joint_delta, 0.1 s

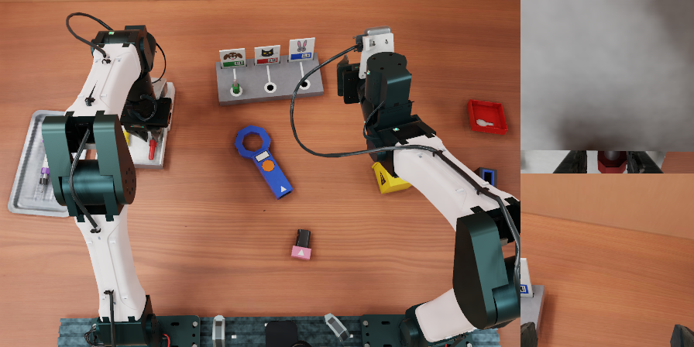R joints 15 98 57 14 14 -2, 488 -165 170, 90 -2 -44, 5 -99 13, 71. L joints 0 135 108 -77 -3 4, 395 263 32, -23 4 -97, -6 -100 -2, 24. Camera 22 29 897, 32 1 -95, -1 -100 -1

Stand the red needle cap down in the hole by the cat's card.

R500500500500500500501 L506490482500512504499
